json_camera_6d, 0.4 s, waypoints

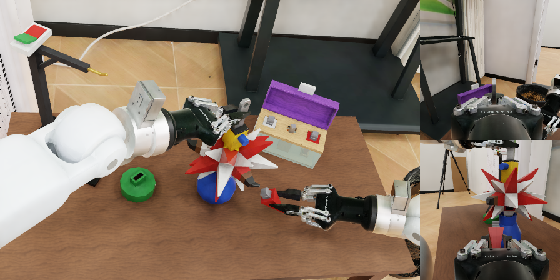R 133 120 908, -97 -12 19, 22 -75 63, 25. L 63 -50 800, 77 -18 61, 54 71 -46, 7. Camera 1130, 16 -60 -79
{"right": {"position": [0.133, 0.120, 0.908], "rotation": [-0.070, -0.652, -0.755, 0.216, -0.748, 0.627], "gripper": 0.025}, "left": {"position": [0.063, -0.050, 0.800], "rotation": [0.351, -0.681, -0.642, 0.537, 0.709, -0.458], "gripper": 0.007}}

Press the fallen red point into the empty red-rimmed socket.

{"right": {"position": [0.129, 0.085, 0.930], "rotation": [-0.050, -0.641, -0.766, 0.217, -0.755, 0.618], "gripper": 0.020}, "left": {"position": [0.063, -0.051, 0.800], "rotation": [0.351, -0.681, -0.642, 0.537, 0.708, -0.458], "gripper": 0.000}}
